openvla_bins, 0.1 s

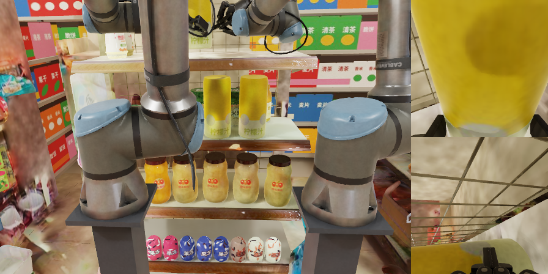R 35 -404 1090, -75 19 64, 40 89 20, 0. L -36 -368 1065, 44 18 88, 87 15 -46, 88. Camera 380, -2 -93 -36

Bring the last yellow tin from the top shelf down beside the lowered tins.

129 129 125 128 128 128 0 130 129 125 128 128 128 139
